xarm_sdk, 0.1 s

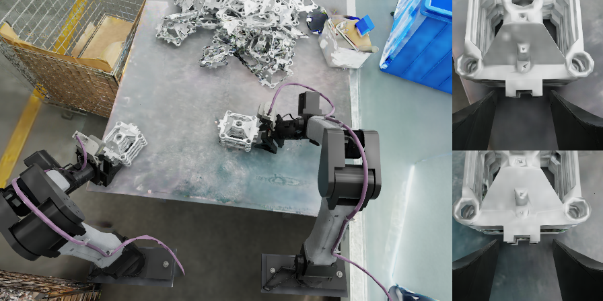R 396 -101 19, 17 85 -50, 98 -19 1, 59. L 285 354 19, 76 -41 -50, -48 -88 -1, 58. Camera -24 -14 875, 39 2 -92, 5 -100 1
right.set_servo_cartesian([396.4, -100.9, 19.0, 178.9, -59.8, 80.1])
right.set_gripper_position(575)
left.set_servo_cartesian([284.7, 353.7, 19.1, -178.8, -60.1, -29.8])
left.set_gripper_position(569)

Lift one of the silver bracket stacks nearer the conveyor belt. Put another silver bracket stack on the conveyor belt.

right.set_servo_cartesian([395.8, -94.6, 14.2, 180.2, -59.7, 78.8])
right.set_gripper_position(565)
left.set_servo_cartesian([288.2, 348.6, 13.4, -182.1, -59.5, -26.6])
left.set_gripper_position(567)
